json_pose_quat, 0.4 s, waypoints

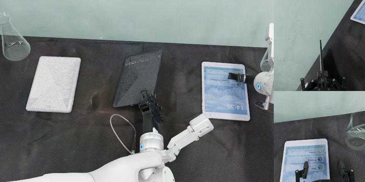R 693 -321 41, 65 4 -75, -9 -99 -13, 70. L 607 -44 71, 99 0 -13, -11 -51 -85, 7. Camera 107 -13 840, 56 1 -83, 2 -100 0
{"right": {"position": [0.693, -0.321, 0.041], "rotation": [0.045, -0.934, 0.065, -0.347], "gripper": 0.070}, "left": {"position": [0.607, -0.044, 0.071], "rotation": [0.328, -0.651, 0.373, -0.574], "gripper": 0.007}}

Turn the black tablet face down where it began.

{"right": {"position": [0.695, -0.318, 0.045], "rotation": [0.048, -0.933, 0.065, -0.352]}, "left": {"position": [0.607, -0.051, 0.061], "rotation": [0.357, -0.630, 0.393, -0.566], "gripper": 0.020}}
